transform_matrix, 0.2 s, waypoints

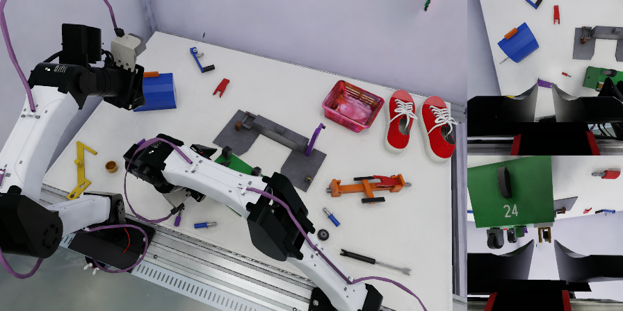R 218 99 129, 63 -23 -74, 42 91 8, 46. L 268 330 219, 72 -12 -68, -16 -99 0, 30. Camera -153 -67 800, 50 17 -85, 33 -94 1
right matrix: -0.654 0.418 0.631 0.218 0.358 0.905 -0.228 0.099 -0.666 0.077 -0.742 0.129; gripper: 0.046
left matrix: 0.672 -0.157 0.724 0.268 -0.106 -0.988 -0.116 0.330 0.733 0.001 -0.680 0.219; gripper: 0.030

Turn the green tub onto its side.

right matrix: -0.654 0.385 0.651 0.220 0.276 0.923 -0.269 0.091 -0.704 0.004 -0.710 0.137
left matrix: 0.673 -0.156 0.723 0.268 -0.105 -0.988 -0.115 0.330 0.732 0.001 -0.681 0.218
